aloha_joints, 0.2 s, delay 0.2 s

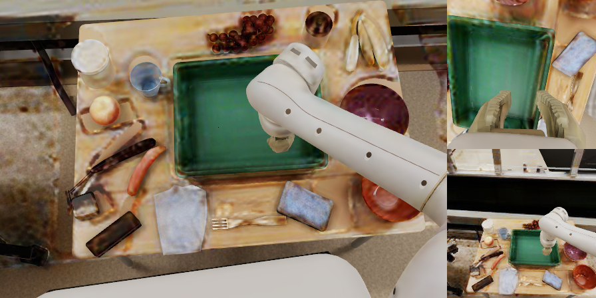R joints -31 41 68 86 -43 74 -51, 509 -172 178, 12 -7 -99, -99 -6 -12, 47. Camera 134 -12 1250, 31 -4 -95, -13 -99 0
[-0.548, 0.719, 1.184, 1.500, -0.757, 1.295, -0.885, 0.30]

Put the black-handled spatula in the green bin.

[-0.504, 0.728, 1.196, 1.513, -0.764, 1.300, -0.849, 0.30]
